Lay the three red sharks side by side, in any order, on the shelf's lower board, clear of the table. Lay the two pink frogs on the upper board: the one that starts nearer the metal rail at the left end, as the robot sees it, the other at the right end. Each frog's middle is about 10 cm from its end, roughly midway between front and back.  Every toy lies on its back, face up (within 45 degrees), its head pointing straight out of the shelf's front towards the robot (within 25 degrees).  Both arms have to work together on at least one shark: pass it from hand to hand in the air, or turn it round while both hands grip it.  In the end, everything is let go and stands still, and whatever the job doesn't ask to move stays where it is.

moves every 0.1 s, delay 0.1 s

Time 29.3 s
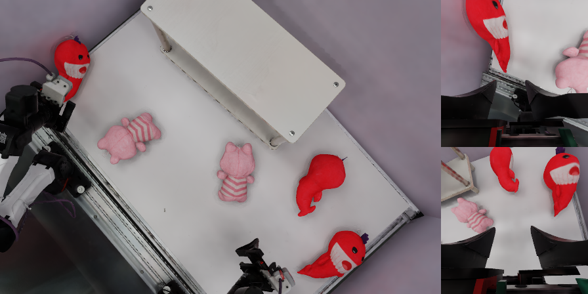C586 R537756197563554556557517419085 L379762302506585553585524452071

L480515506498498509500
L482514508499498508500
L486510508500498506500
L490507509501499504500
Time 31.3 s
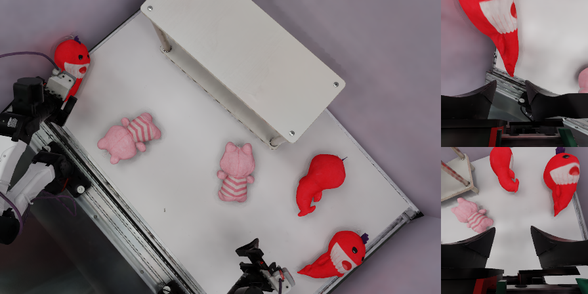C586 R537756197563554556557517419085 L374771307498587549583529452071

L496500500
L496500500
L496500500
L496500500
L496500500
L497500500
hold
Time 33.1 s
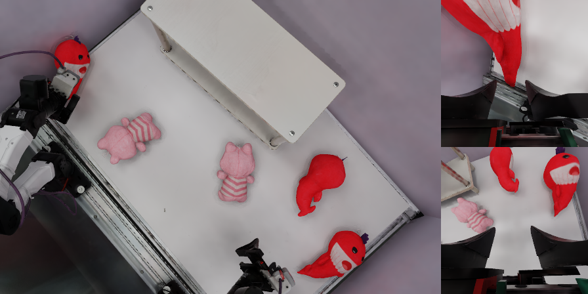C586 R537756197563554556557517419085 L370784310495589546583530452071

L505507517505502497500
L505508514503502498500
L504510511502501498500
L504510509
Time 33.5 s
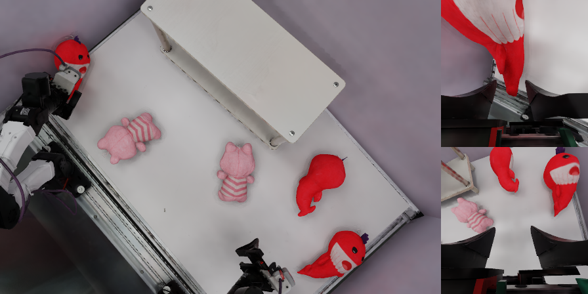C586 R537756197563554556557517419085 L371786314495587549582531453071

L504508508
L504505507
L504506506
L503507506
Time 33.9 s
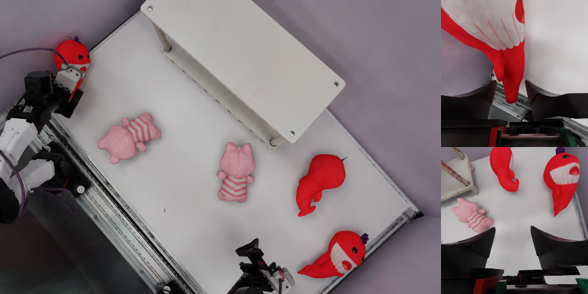C586 R537756197563554556557517419085 L371788316496586550582531453071

L503506504
L503505503
L504502502
L504501501
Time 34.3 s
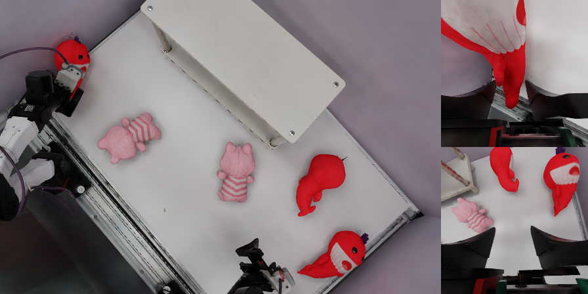C586 R537756197563554556557517419085 L371789317495586551583532453071

L504502500499502498460
L504502500499501498460
L504502500499501498460
L504502500499501498464
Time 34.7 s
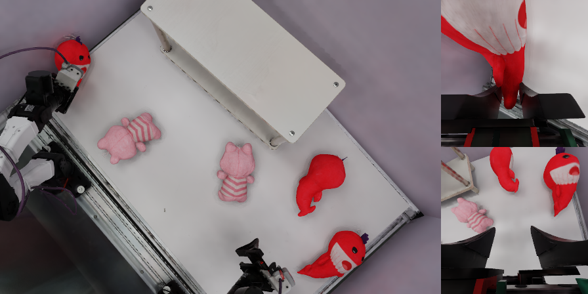C586 R537756197563554556557517419085 L371789317496586551582532453033

L504502500499501498467
L504502500499501498467
L504502500499501498467
L504502500
L503502500
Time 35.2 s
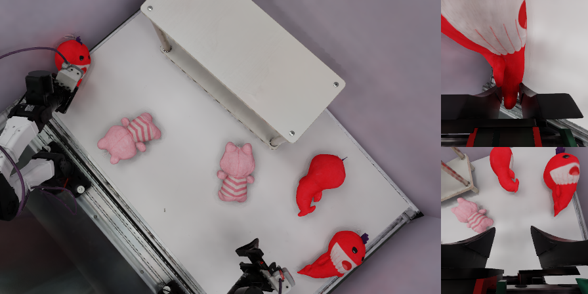C586 R537756197563554556557517419085 L371789317496586551582532453033

L503501500
L503501499
L502500499
hold
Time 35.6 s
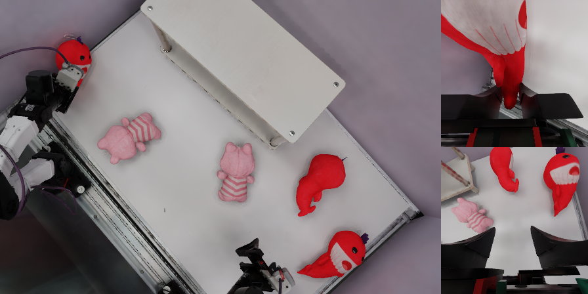C586 R537756197563554556557517419085 L371790317497586550582531452033

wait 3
R496498503502497497500 L501490499
R492497505503493495500 L501479499
R485493509506488491500 L501466499
R482487513509484486500 L501454500
R480481518511481483500 L507450495498499498490
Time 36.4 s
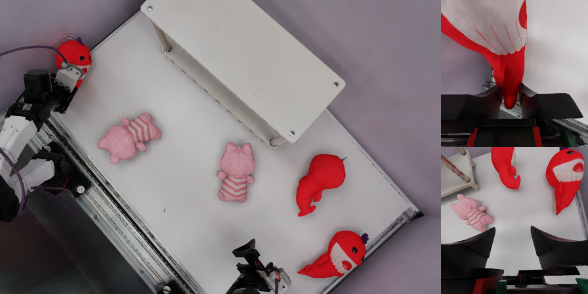C586 R534757197561552560561518423085 L372784317498587549582529452033

R478479521512479481500 L514452486494499495490
R484480520510482484500 L514466482492498495490
R485481519510483484500 L520474473489498493490
R484480518510483484500 L525477467487497492490
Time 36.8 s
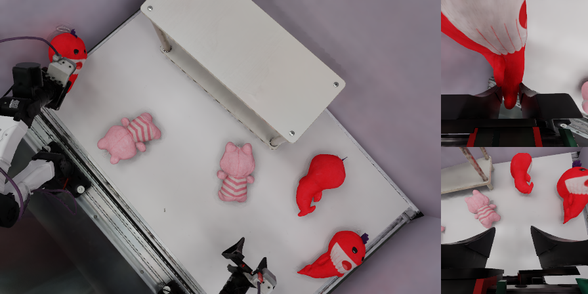C586 R528755200556539573574516435085 L374773315500589545584524452033

R484482517509484485500 L526477469488497492490
R481480517510482484500 L528474468488496491490
R480479518511482483500 L529475466487494490490
R481482516510483485500 L526478467487494491490
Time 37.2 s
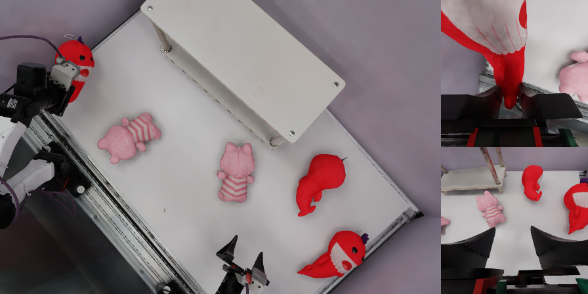C586 R523753203549528583584512447085 L382767307507594534586512450033

R479481516510483484500 L528478466486494491490
R478478516510482483500 L528479464485494490490
R480480514510484484500 L526481467486495492490
R478480514510483484500 L527480465485495491490
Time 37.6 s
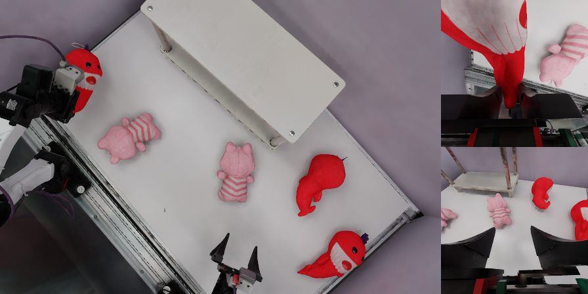C586 R518751206538517591592506460085 L391762299515596523588498452033

R477480514510482483500 L528480464484494491490
R478481513509484484500 L526481467486494492490
R476480512510483484500 L528479465485494491490
R474480512511483483500 L529478464484494491490
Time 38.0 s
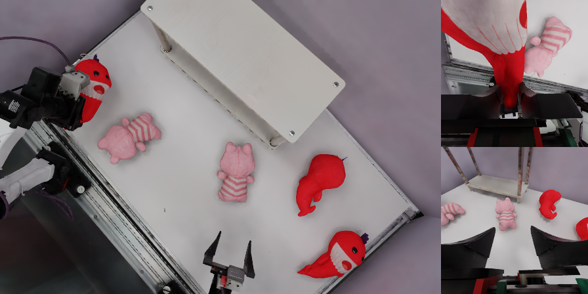C586 R512748209527508596596498473085 L398758290522597511589485456033

R476481510510484484500 L526479467486495492490
R474481510510483484500 L527478466485495492490
R474480510511483483500 L528477464484494491490
R476482509510484484500 L525478467485495492490
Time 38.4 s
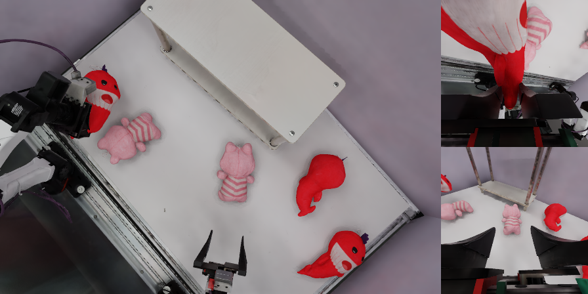C586 R506744211513497599598488486085 L406754282529596500588473461033

R474485509509484485500 L527477466484495491490
R473484509509483484500 L528476464483495491490
R475484507509485485500 L526477467485495492490
R474485507509484484500 L527474466484495492490
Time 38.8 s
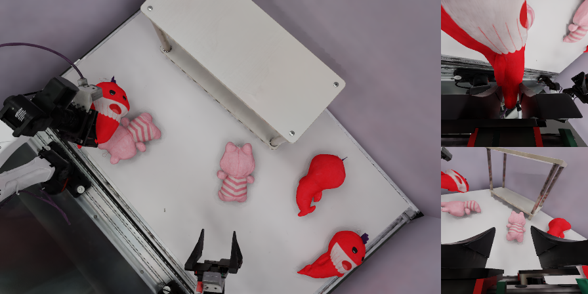C586 R500741214497490599597478500085 L414749273537592489586461468032

R473485506510483484500 L528473465483495491490
R474486505509485486500 L525474469485495492490
R472486505509484485500 L526473466484496492490
R470485505510484484500 L528471467483495491490
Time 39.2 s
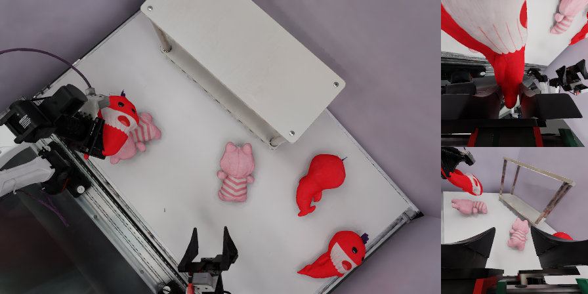C586 R494740216483486597594468512085 L421744265543588477585453477032

R474486504510485485500 L526473471486496491490
R473486504510485485500 L529470471485496489490
R473486505510484485500 L530468470484495488490
R475486504509486486500 L527469473486496489490
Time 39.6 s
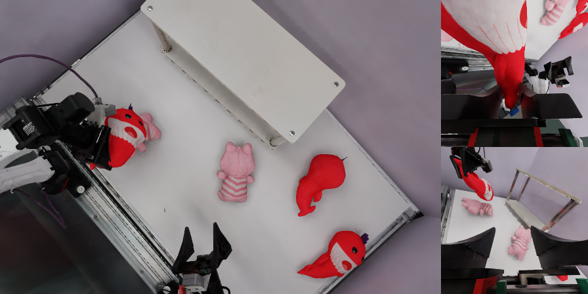C586 R487738217467483593587457523085 L428740256548581467583445487032

R473482505511485485500 L528466471485496488490
R473479507512485484500 L529465470483496488490
R477479507512487486500 L525468474486497489490
R478479509511488487500 L526466472484498488490
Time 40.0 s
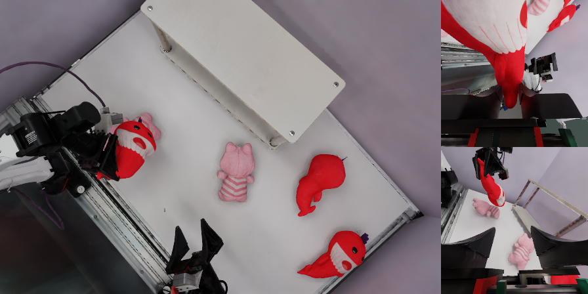C586 R479736219451481585578447533085 L435733248556572458578438497032

R479480509511489488500 L526466472483498489490
R482482509510491490500 L522470475485498490490
R484485511508493492500 L520471475485499490490
R487487511507495494500 L518473479486499491490
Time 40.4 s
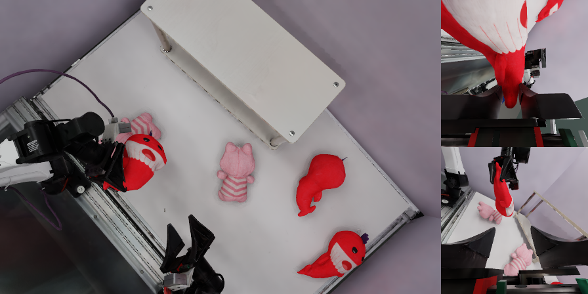C586 R474734221442480579570438536085 L442727242561562451574433507032

R487487512506495494500 L517474479486499491490
R490489512505497496500 L515475480488500492490
R492490513503499497500 L512478483489501493490
R494492513 L510479486491501493490
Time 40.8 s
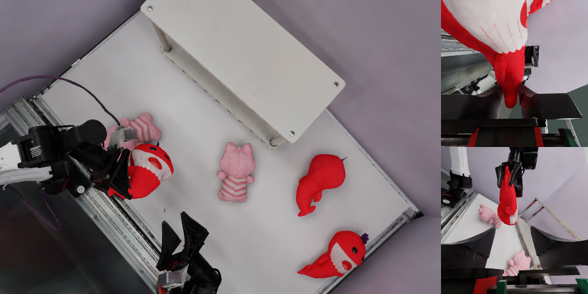C586 R469731222436480574564433537085 L446722238565554446570431516032

R496493514 L508482488493501493490
R499493514 L506484488494501494490
R499493513501503501500 L505484488494502494490
R499492513501503501500 L504484488494502494490
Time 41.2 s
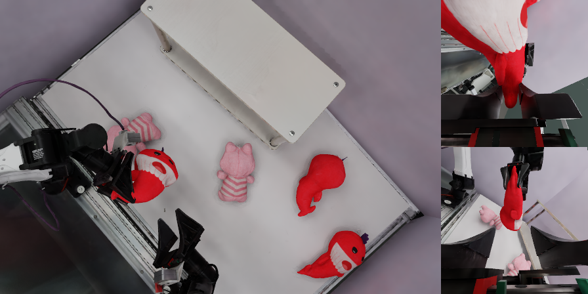C586 R467731224435481573563432538085 L449720236567549444568430521032

R500492513501503501500 L503485489495502494490
R502493512501503502500 L502488490496502495490
R503494510501504502500 L500489492498502495490
R504495509500503502500 L499490493498502496490
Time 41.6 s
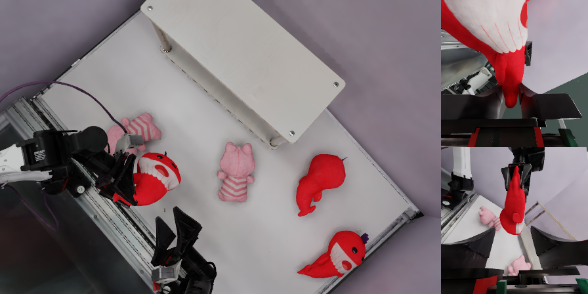C586 R466731226435480573563432538085 L451718235568546443567430524032

R503493507501503501500 L498491493499502496490
R503494507 L497492493499503496490
R503494507 L497492493499503496490
R503493507 L497493494500503496490
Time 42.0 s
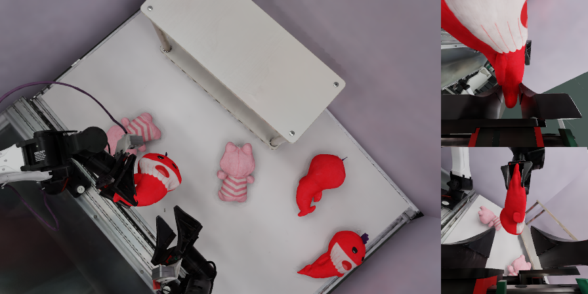C586 R466731226435480574563432538085 L451718234568545443567430524032

R503493507 L497493494500503496490
R503493507 L497493494500502496490
R502493507 L497493494500502496490
R502493507 L497493494500502496490
R502494506 L497493494500502496490
R502496504 L497493494500502496490
R502496504 L498494495500502497490
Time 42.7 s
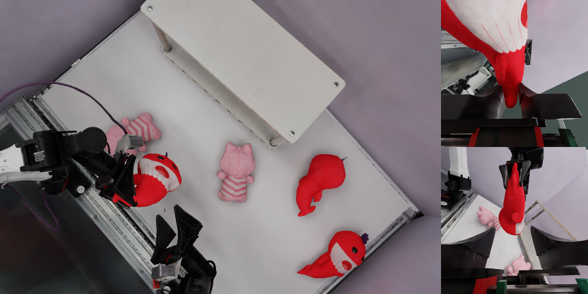C586 R466730227436480574564432537085 L450717234569544442566429524032

R502496504 L499495497
R502496504 L500498499
R502496504
R502496504
R501496503
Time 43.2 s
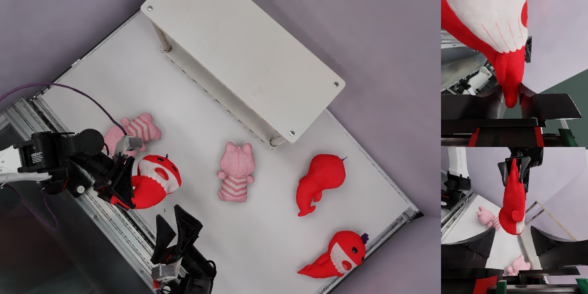C586 R467730227436479574564432536085 L450716233569543442565428523031

R501498503
R501498503
R501497503
R500497503
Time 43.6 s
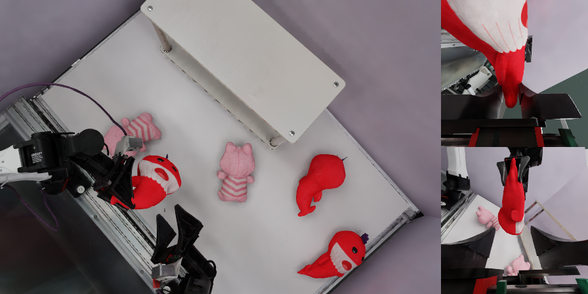C586 R467730227436479574564433536085 L450716233569543441565428523031

R500497503
R500498502
R501498502
R491494509500504501500
R481491516500506502500 L500500500
R475488525500506501500
R481488529501507501500
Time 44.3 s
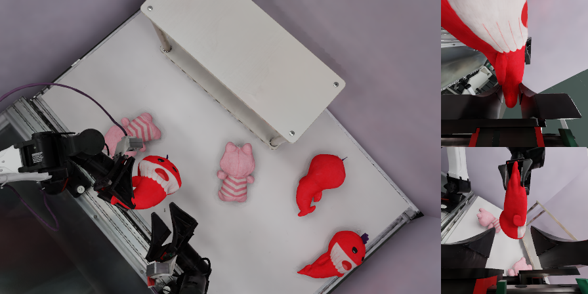C586 R459728229436478574564433537085 L450716233569543441565428523031

R491492531500508501500
R496498528498507501500
R498500520498505500500
R498496515500504500500
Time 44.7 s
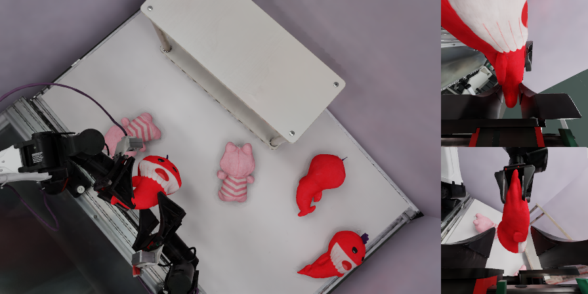C586 R456726237439479577566434534085 L450716233569543441565428523031

R497495513
R495496512
R494496512
R495495510
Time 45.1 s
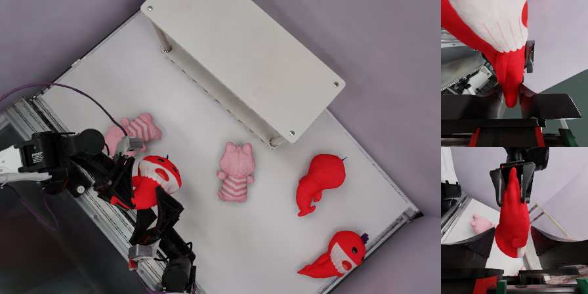C586 R455726240440479578567434533085 L450716233569543441565428523031

R496495508
R496495508
R496496509
R496496507
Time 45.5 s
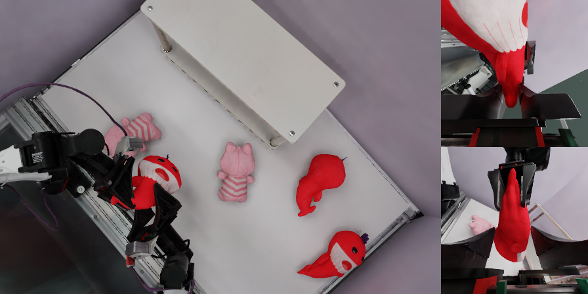C586 R453725242441479578567434533085 L450716233568543441565428523031

R498497505
R499497503
R499496502
R498497502
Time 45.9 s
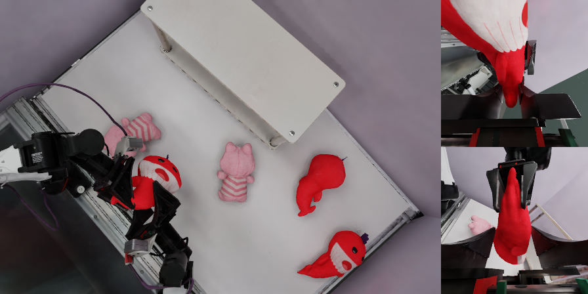C586 R453725243441479578567434533085 L450716233569543441565428523031

R498497502
R498496502
R499496502
R499496502
R499496502
R498496502
R499496502
R499497502
R499498502
R499498502
R499498501
R499497501
R499497501
R499497501
R499497501
R499497501
R499497501
R499498501
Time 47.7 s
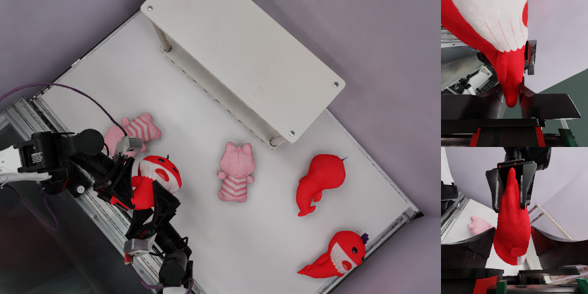C586 R453725243441479578567434533085 L450716233569543441565428523031

hold
hold
hold
R500499500500500500460
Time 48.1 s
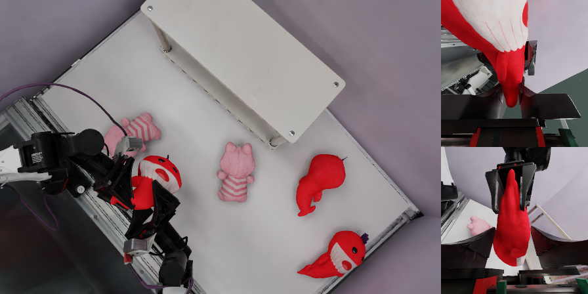C586 R453724243441479578567433533085 L450716233569543441565428523031

R500499500501500500460
R500499500501500500460
R500499500501500500460
R500498500501500500460
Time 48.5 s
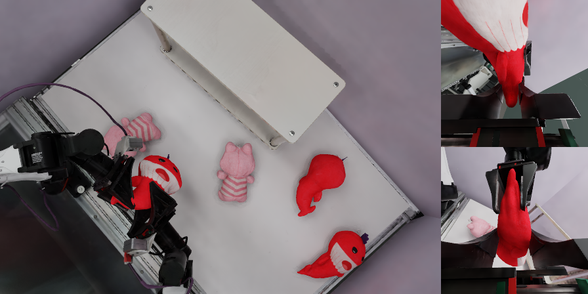C586 R453725243441479578567434533061 L450716233569543441565427523030

R500498500501500500460
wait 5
L500500500499500501540
L500500500499500501540
L500500500499500501538
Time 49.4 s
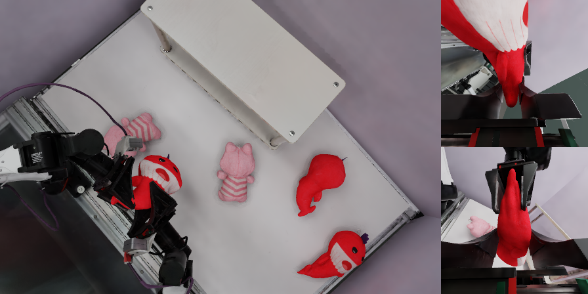C586 R453725243441479578567433533061 L450716233569543441565427523066

R500497499 L500500500499500501505
R500497499
R500497499
R500497499
R500497499 L492496507
R500497499 L484491513
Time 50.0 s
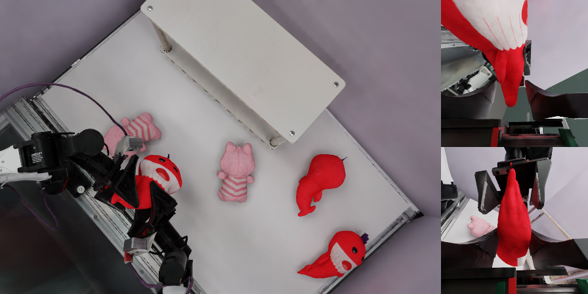C586 R453725243441479578567433533061 L450716233569543441565427523070

R500497499 L476485519
R500498499 L470481523
R499498499498498504490 L468482519
R498499500495496508490 L467486514501504500500
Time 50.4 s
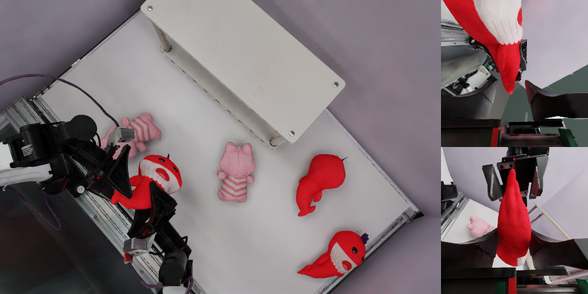C586 R453725243441478578567433532061 L445711241571542443564427525070

R496498501491494514490 L468490511500505501500
R494497503488492518490 L471491510500505502500
R494497506485490522490 L473491514500502499500
R493495508484489524490 L473490517501500496500
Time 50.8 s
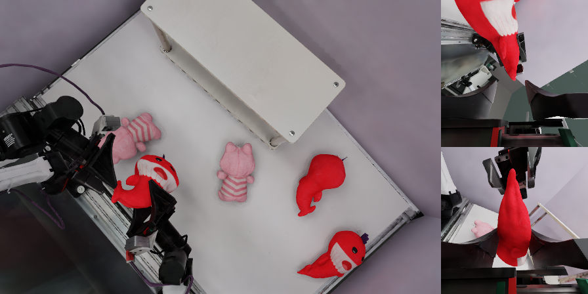C586 R451723244440476577573445540061 L438707246571543444564427524070

R494494510482488525490 L476490520505496491500
R494494511482488525490 L480489521508495487500
R494492512481488525490 L485490520511494485500
R496492512481489525490 L488490519513493483500
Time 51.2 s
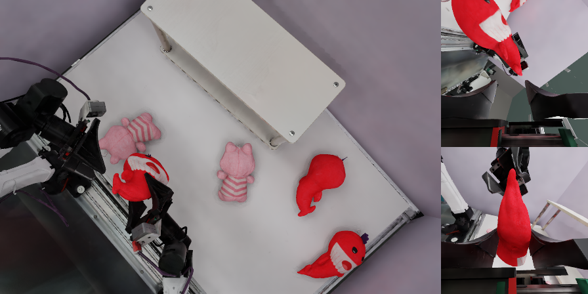C586 R448720248438474574578469554061 L433705256579540454555420524070

R497493513480489525490 L491490518515492482486
R497493513480489526490 L494491519516492482486
R498494514480489526490 L496495522516491482489
R498494514480489526490 L498497525516491483500
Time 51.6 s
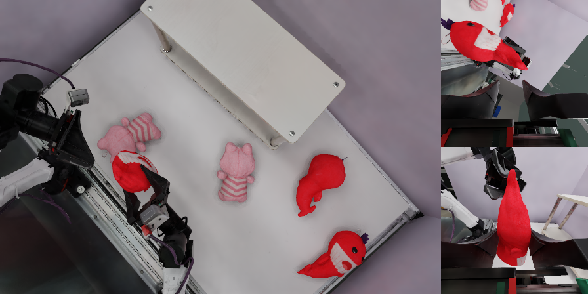C586 R446717253437471572576496564061 L430702261589533468539409516056

R498492514480489525490 L499498527516491483500
R499491514481489525490 L498496527518491483500
R499490514481489525490 L497495528518491484500
R499491514480489525490 L496494528518491484500
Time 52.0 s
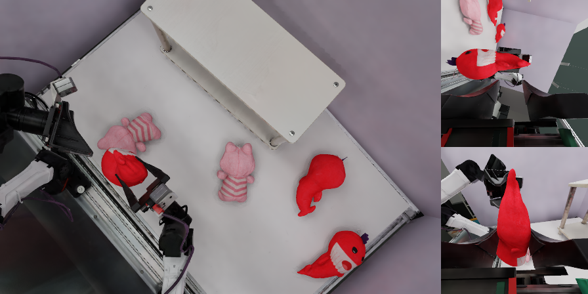C586 R444713258437468571568522570061 L429701269596523484524403504056

R499492515480489525490 L494495529519491485500
R499491515480489525490 L492496528520491485500
R500492515480489526490 L491496528520491486500
R500492516480489526490 L490496527520492488500
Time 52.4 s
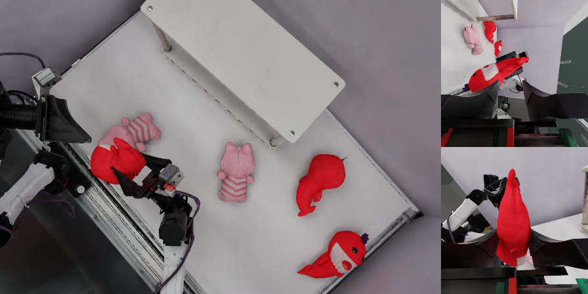C586 R443710263437466570553547571061 L426700276599511498511401488056

R501491516480489526490 L491496524518493490500
R501489517480490526490 L491495521517494492500
R501489517480490526490 L492497518515496494500
R501489517480490526490 L493497517514496496500
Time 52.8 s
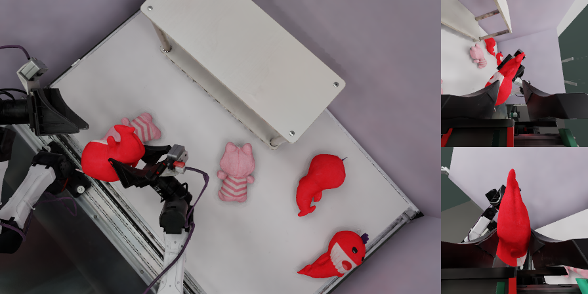C586 R442707268438463569533567566061 L424700282600502506503404473056

R500490517480490526490 L500498515511497497500
R499492516481491524490 L504501513508498498500
R498494513484492520490 L507503513504498499500
R499496510487494516490 L509505512501497499500
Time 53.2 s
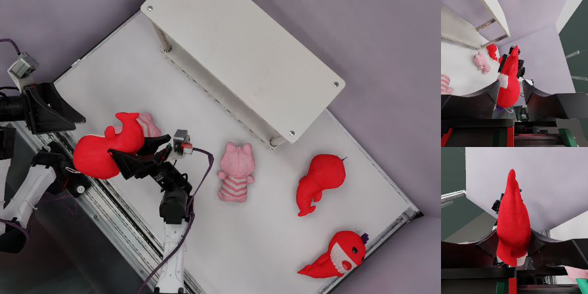C586 R442704273440460569512581557061 L423698284600498505501407462056

R500498508489495513490 L510505512500496500500
R501499508490496511490 L511505512499495500500
R500499508491497510490 L511506513499495500500
R500499509491497510490 L511506513499495500500
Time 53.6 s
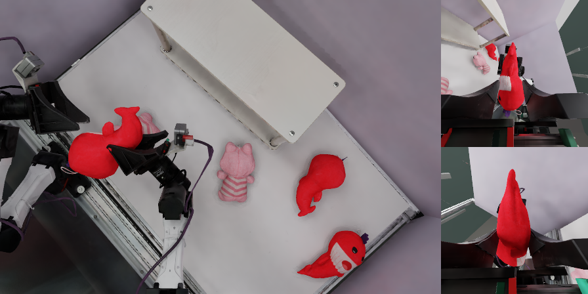C586 R441702274440459569502585552061 L426698283600498504500407462056

R500501507492498508490 L508505513499494500500
R501502506493499506490 L505505513500494500500
R501504505494499504490 L503505512500494500500
R501504505495500503490 L502505511500495500500
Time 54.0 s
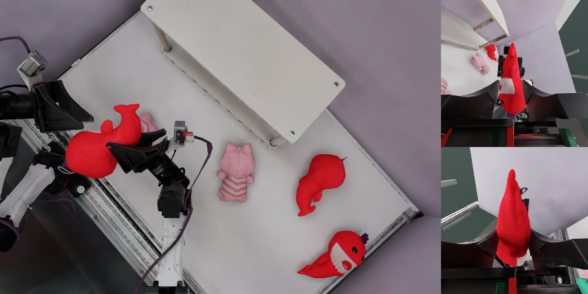C586 R441701275441458569497587550061 L428698284600498505500407463056

R501505505495500502490 L502505510500495500500
R501505505496500502490 L502505510500496500500
R501505505496500502490 L502505510500496500500
R501505505496500502490 L502505509500496500500
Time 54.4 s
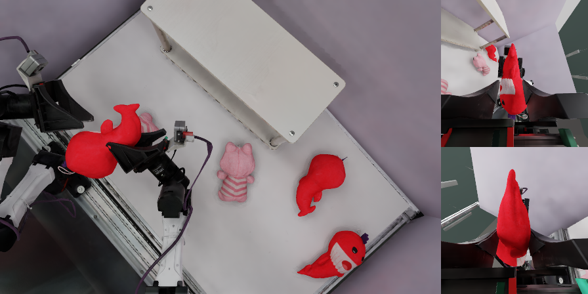C586 R441701275441458569497587549061 L428698284600498505500407463056

R501505505496500502490 L502505509500496501500
R501504505496500502490 L502506509499496501500
R501504504496500502490 L502506509499496501500
R501503503497500501490 L502505509499496500500
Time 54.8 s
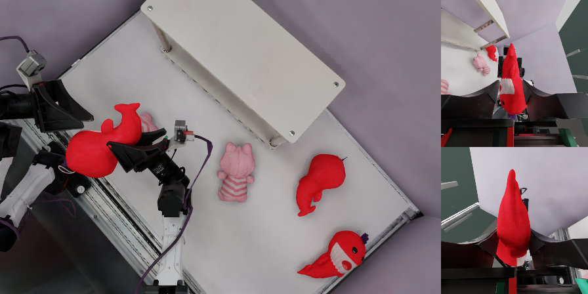C586 R441702275442459570496587548061 L428698284600498505500407462056

R501503502497500501490 L502505509499496500500
R500503502 L502505509499496500500
R500503502 L502505509499496501500
R500503502 L502506509499496501500
R500503502 L502506508499497501500
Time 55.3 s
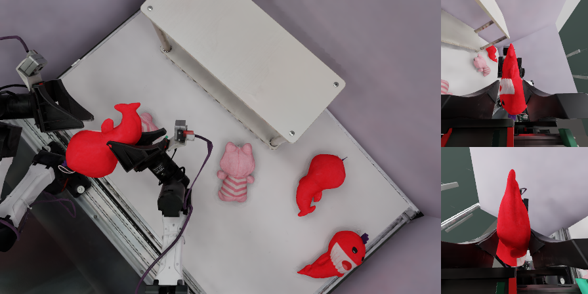C586 R441702275442458570495588548061 L428698285600498506500408462056

R500503502 L501505507499497501500
R500503502 L501505506
R500502502 L501505506
L501505506
